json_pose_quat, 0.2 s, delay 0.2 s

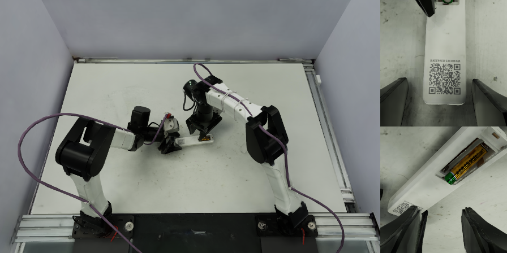R 327 -13 61, -1 0 -100, -68 -74 1, 34. L 319 62 23, 15 -90 -42, -99 -17 1, 58. Camera -159 13 945, 51 0 -86, -1 -100 -1
{"right": {"position": [0.327, -0.013, 0.061], "rotation": [0.002, 0.931, -0.364, -0.006], "gripper": 0.034}, "left": {"position": [0.319, 0.062, 0.023], "rotation": [0.351, 0.644, -0.542, 0.411], "gripper": 0.058}}

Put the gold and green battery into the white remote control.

{"right": {"position": [0.327, -0.013, 0.062], "rotation": [0.002, 0.932, -0.364, -0.007]}, "left": {"position": [0.316, 0.059, 0.020], "rotation": [0.359, 0.642, -0.542, 0.407], "gripper": 0.054}}
